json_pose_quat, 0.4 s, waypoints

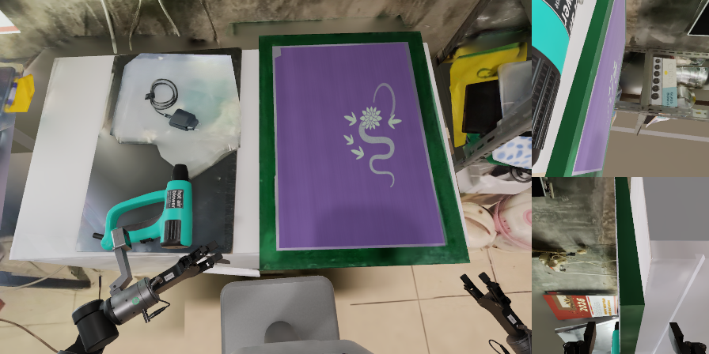R 171 -449 32, 87 49 -1, -1 -1 -100, 70. L 264 149 128, 47 -88 -10, 15 -3 99, 70. Camera 184 43 854, 32 -2 -95, -7 -100 0
{"right": {"position": [0.171, -0.449, 0.032], "rotation": [0.606, -0.614, 0.361, -0.355], "gripper": 0.070}, "left": {"position": [0.264, 0.149, 0.128], "rotation": [0.661, 0.706, 0.222, 0.124], "gripper": 0.070}}

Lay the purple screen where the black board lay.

{"right": {"position": [0.168, -0.451, 0.031], "rotation": [0.604, -0.614, 0.363, -0.355]}}
